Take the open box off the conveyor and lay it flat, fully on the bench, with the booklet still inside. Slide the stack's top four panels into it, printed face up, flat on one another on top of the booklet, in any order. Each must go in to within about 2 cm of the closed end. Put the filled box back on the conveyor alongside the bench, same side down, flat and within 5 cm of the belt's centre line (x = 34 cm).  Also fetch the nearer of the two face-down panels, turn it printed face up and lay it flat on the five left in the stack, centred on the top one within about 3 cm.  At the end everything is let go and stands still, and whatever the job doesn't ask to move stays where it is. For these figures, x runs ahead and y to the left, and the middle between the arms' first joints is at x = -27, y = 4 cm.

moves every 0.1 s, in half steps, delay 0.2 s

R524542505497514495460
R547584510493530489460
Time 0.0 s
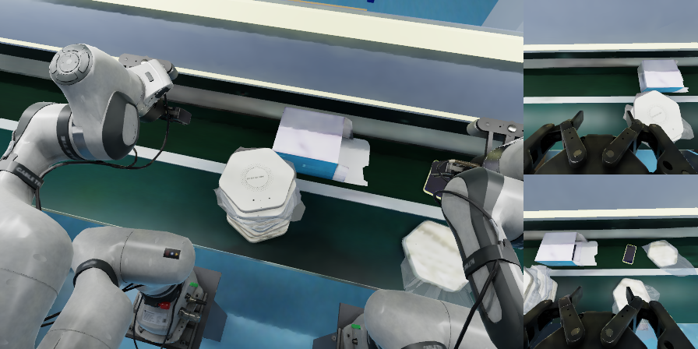C559 R614658343511589544597501475089e567605201 L439655385511588547597500476089e424606234

R575620514488540484460
R595638514482546484470
R605642514477544487481
R610640515476542493491
R613636520475538499500
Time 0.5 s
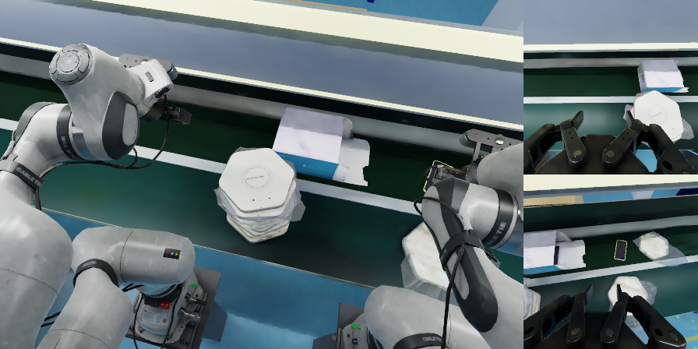C559 R624676344524590536590493456044e564597213 L439655385511588547597500476089e424606234

R613636522476536503500
R617632527477532509500
R620630533478530513500
R623630536483528516500
R623632538485526518500
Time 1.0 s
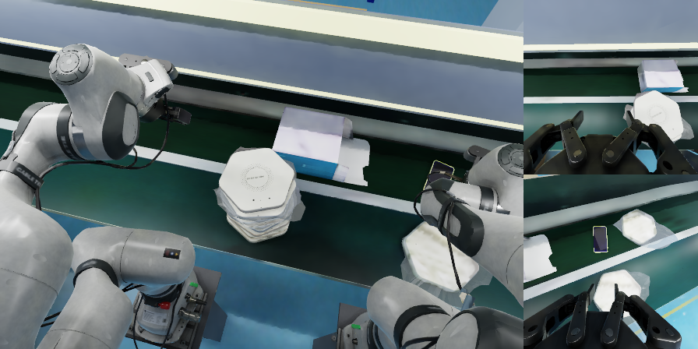C559 R642699344528594518578488439044e570581245 L439655385511588547597500476089e424606234

R624634540490522519500
R626636542494520520500
R621638549503514522500
R619638556511508520500
R590620564523498521500
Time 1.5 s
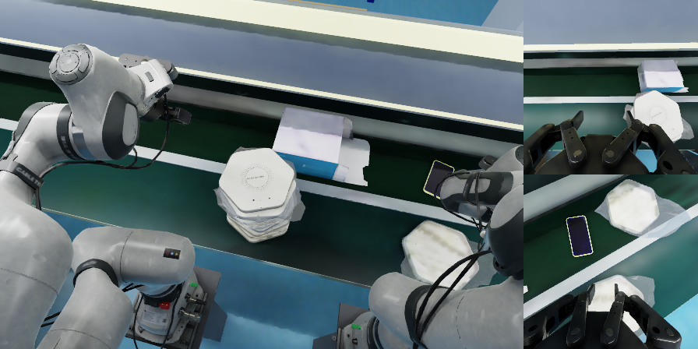C559 R661722348518598509570494429044e594581274 L439655385511588547597500476089e424606234

R559600573533490521500
R520566573539484526500
R497534570541480528500
R481508564540478532500
R468492558538478535500
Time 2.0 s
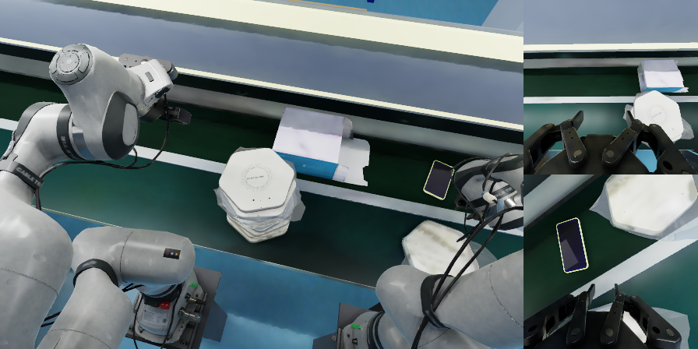C559 R668740358500596527571518432044e615590285 L439655385511588547597500476089e424606234

R457484555535476539500
R449480554536476541500
R444478553532476544500
R440476552533478546500
R438474553531478546500
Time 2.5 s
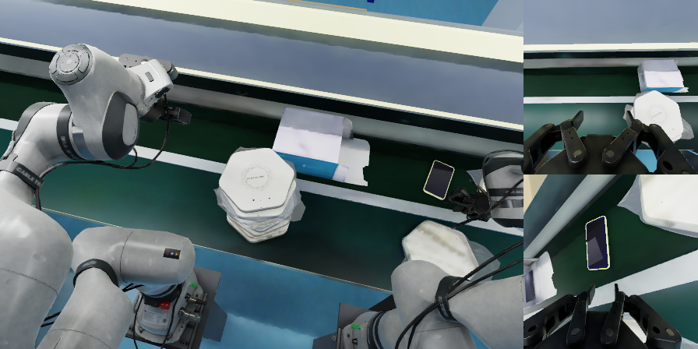C559 R659738365473586543572548449044e628595278 L439655385511588547597500476089e424606234

R434472554529478549500
R432468554529476549500
R430468554527476549500
R426466555527476549500e562568503
R424468556525476548500
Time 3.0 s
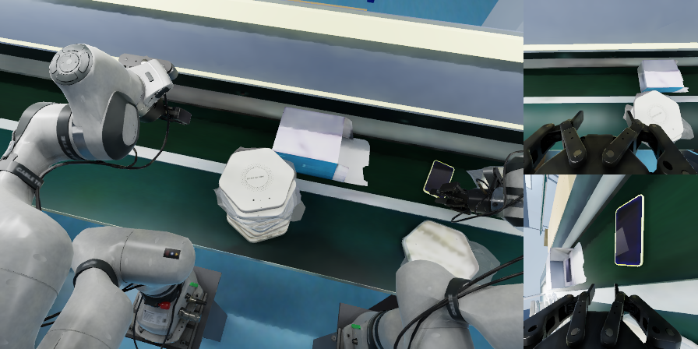C559 R644734372443567547559573467044e637602275 L439655385511588547597500476089e424606234

R419468559523474548500
R415470562521474549500
R408472565521470547500
R403474569519470547500
R396476574516468546500
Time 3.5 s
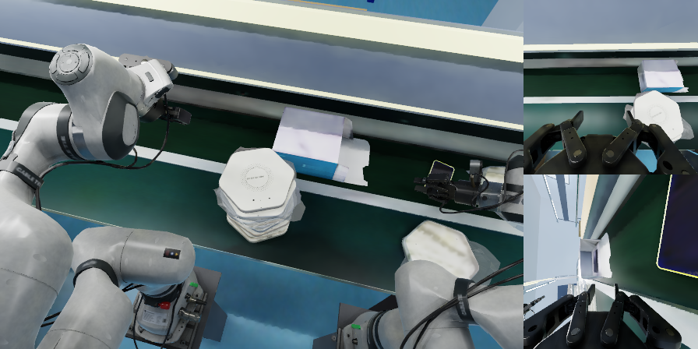C559 R627728380419540543538591485044e646614278 L439655385511588547597500476089e424606234

R391478580512466546500
R386482589510464543500
R383484593507462539500
R394490593503464532500
R403494591501466524500
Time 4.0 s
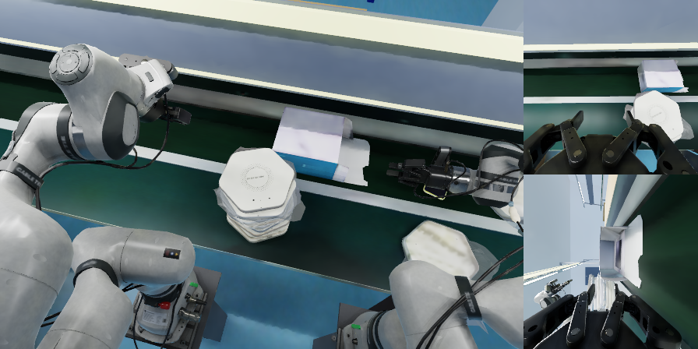C559 R604724394405513527514599499044e650632290 L439655385511588547597500476089e424606234

R422498581498470519500e463598602
R436500573497472513500e456586596
R452502562498476509500
R464504551497478505500
R478506538497482503500
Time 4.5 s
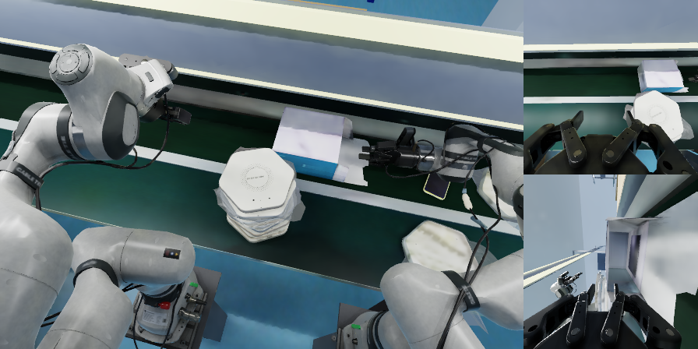C559 R584723409400502509502600501044e646648308 L439655385511588547597500476089e424606234

R486506528497486503500
R498504517497490503500
R506502507496494501500
R511502502498494500500
R512500497
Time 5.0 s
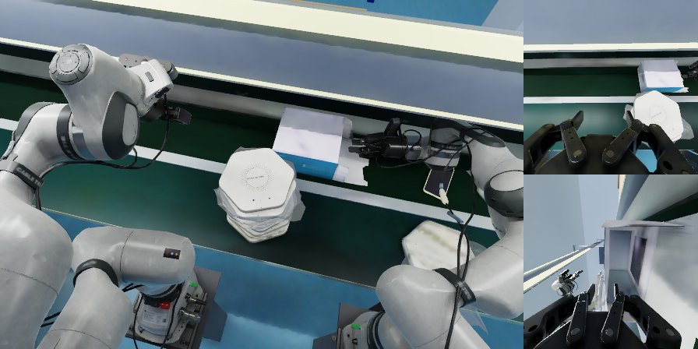C559 R579724415400500503500600501044e641654315 L439655385511588547597500476089e424606234

R510498498
R508498498
R504500499
hold
hold
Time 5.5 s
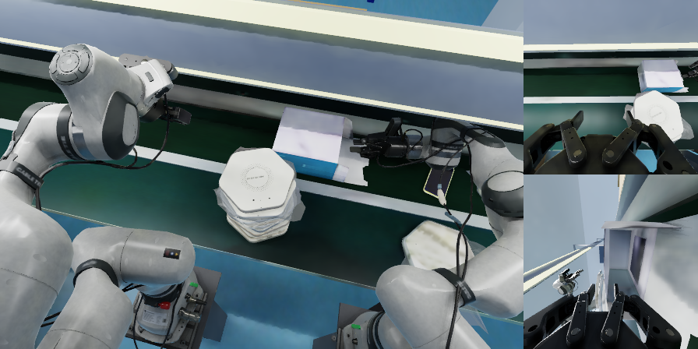C559 R580723414400500501500600500044e640656316 L439655385511588547597500476089e424606234

hold
hold
hold
hold
hold
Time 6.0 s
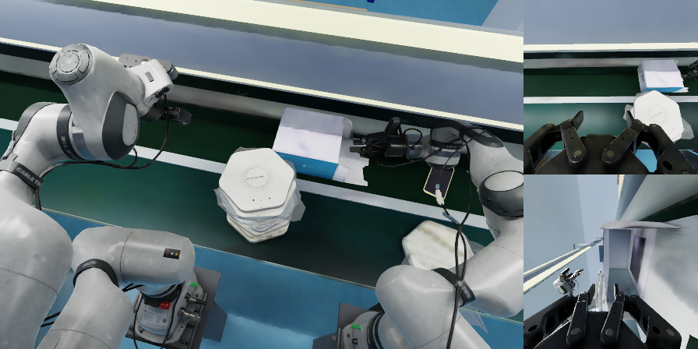C559 R580724415400500500500600500044e639656317 L439655385511588547597500476089e424606234

R471496498
R442496496
R415494496
R399494498
R412494501
R431492503502506498500
R462492502502506498500
R484492502503508497500
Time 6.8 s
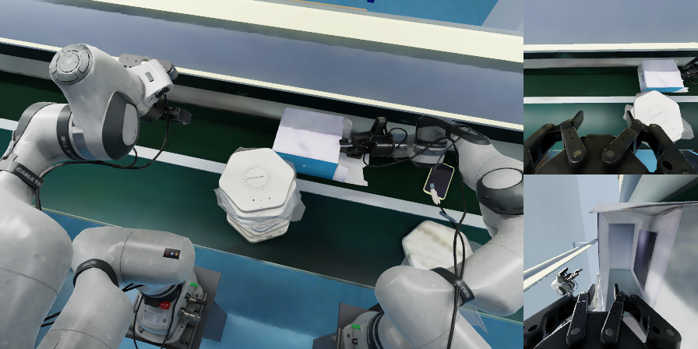C559 R565724415400499497499600499044e638656318 L439655385511588547597500476089e424606234

R494492501503508495460
R498492500503508495460
R498492498503506497460
R498492498503506497470
R497494495502504498480
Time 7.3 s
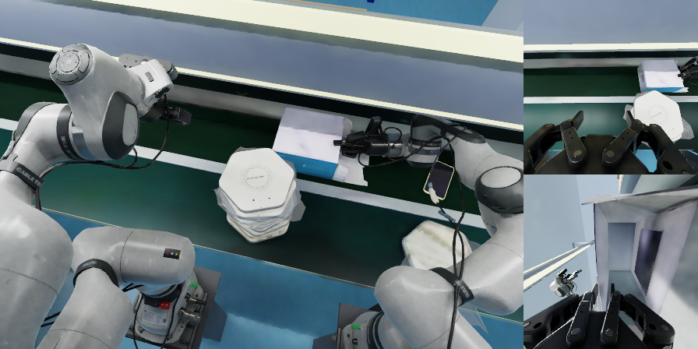C559 R563724415400499498499600499019e637655319 L439655385511588547597500476089e424606234

R493498489500502498491
R493500489
R494500491
R497500495
hold
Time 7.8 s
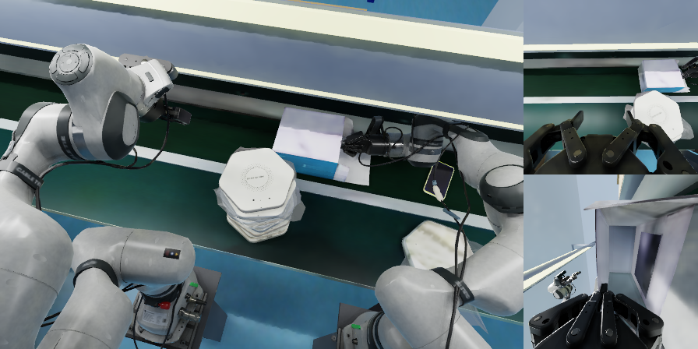C559 R563723415400501501501600500003e638652318 L439655385511588547597500476089e424606234

hold
hold
hold
R494458520500498502496 L459508491484500503460
R488416539501496504496 L416518484469500507460
R464406576502492508496 L378522478456500512460
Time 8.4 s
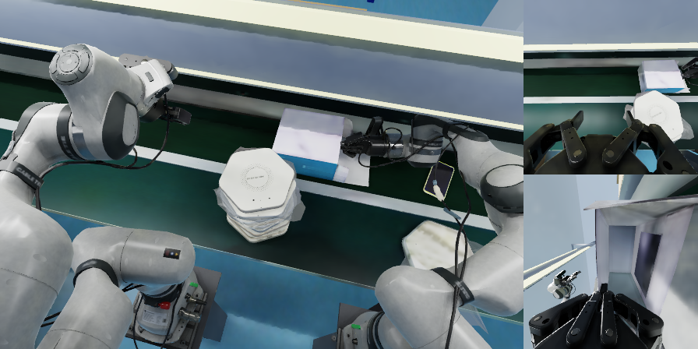C559 R563723415400501500501600499003e637651319 L439655385511588546597500476085e425605235

R441412603502488510496 L356518481448500514460
R409444614502486510496 L351516486444500516460
R385476618501486512496 L352516488442500517460
R369500603497488515496 L352518488440502515460
R366516589496490517496 L352518488440502515466
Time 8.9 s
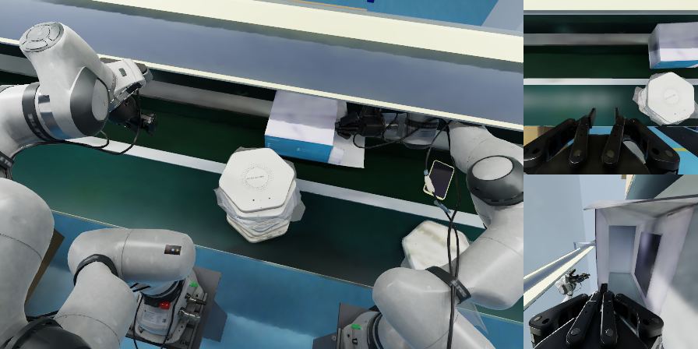C559 R551708429400500495500600504003e627653326 L416661378505598520597500477033e427596246

R370522568493494516496e358614560 L358516488444502514476
R375522554493496514496e364598544 L367514491446502514487
R375518538494498510496 L381510491452502513500
R373512526495498503496 L393506491457502510500
R370508516494498501496 L408502494463502508500
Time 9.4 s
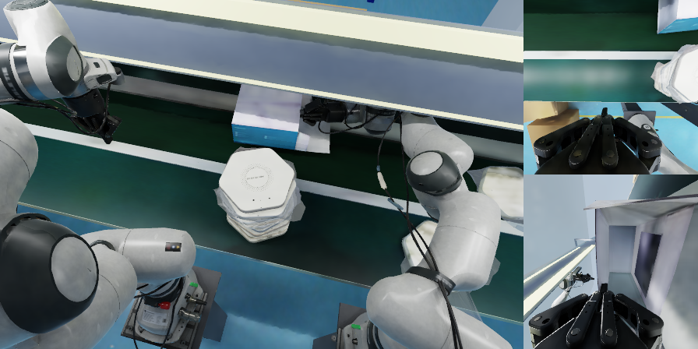C559 R521709440401495489494600504003e604664338 L392666374497599487598500478000e427584267

R368508513494500499496 L419498493469502507500
R364508508492502500496 L433494494475502506500
R360506504492504500496 L446492496479504507500
R360504498492504500496e426502506 L462490496485504505500
R359502492491504498496e425498504 L475488497490504502500
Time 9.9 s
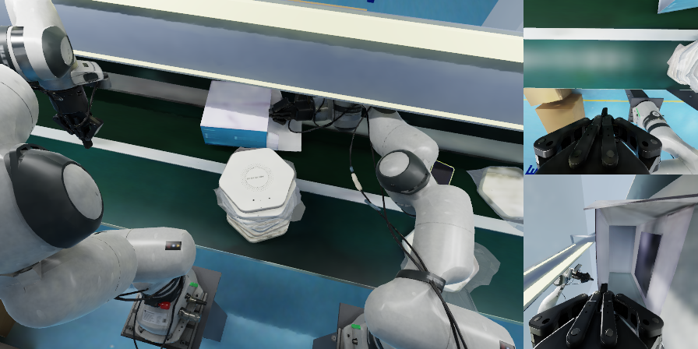C559 R493709439401497485496600504003e589666341 L380669372493595470598500478000e426579282

R359502484493502495496 L483486498494504501500
R360502480494502493496 L485484497
R363500475496502493496 L485484497
R365498473494502493496 L487486497
R364496469494502493496 L487488499
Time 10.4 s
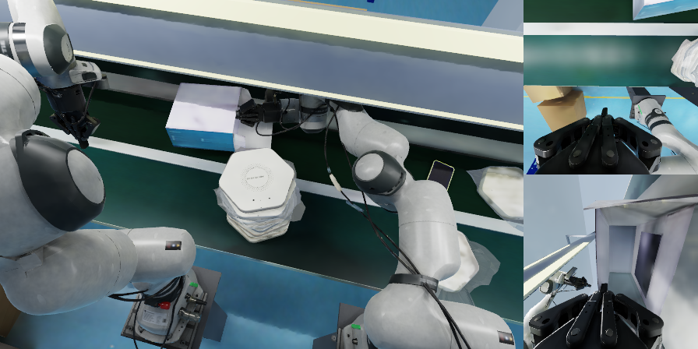C559 R463708435401498486497600502003e574665342 L378669372492594467597500478000e426579285

R364494467495502495496 L492494500
R363492465493504495496 L496498501
R365490464493504495496
R367488464493506495496
R369486463493506495496
